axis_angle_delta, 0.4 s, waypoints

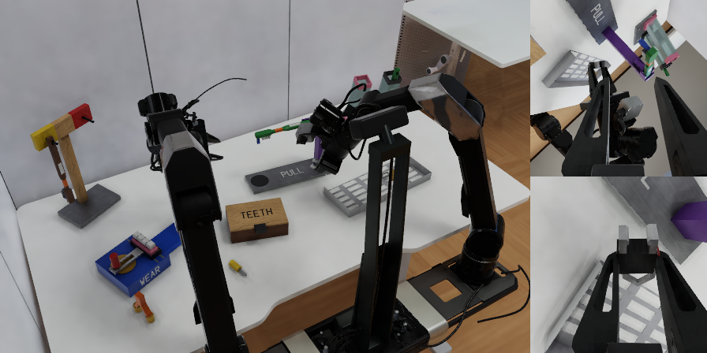R 346 -107 81, 49 8 -86, 62 -74 28, 27. L 401 149 190, 30 -75 -60, 73 -23 65, 35. Camera -504 504 922, 68 -36 -65, -48 -88 -1

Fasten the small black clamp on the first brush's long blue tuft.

right position: 2.0 3.5 0.3; rotation: 0.46 -0.74 -0.49 17.2; gripper: 1.6
left position: -0.1 0.0 0.1; rotation: -0.15 0.94 0.30 0.2; gripper: 3.7
